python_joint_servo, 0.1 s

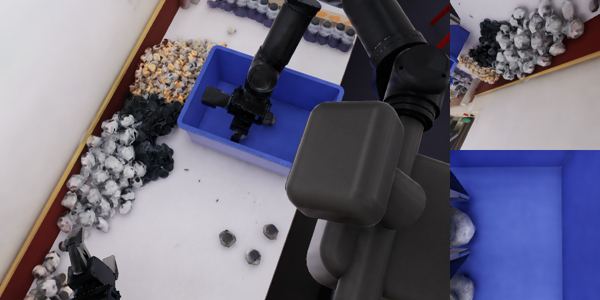R joints 102 -127 -45 -102 -129 9 -36, 313 -274 26, 11 1 -99, 0 -100 -1, 54. L joints -28 70 -46 -107 168 18 23, 472 184 303, 50 -72 -48, 49 -23 84, 105. Camera 166 212 1195, 13 -33 -93, -93 -37 0
right.servo_j([1.777, -2.222, -0.782, -1.788, -2.244, 0.162, -0.637])
right.gripper.move(0.054)
left.servo_j([-0.483, 1.214, -0.802, -1.868, 2.932, 0.319, 0.393])
left.gripper.move(0.105)

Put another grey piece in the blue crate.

right.servo_j([1.778, -2.222, -0.782, -1.788, -2.244, 0.161, -0.637])
right.gripper.move(0.058)
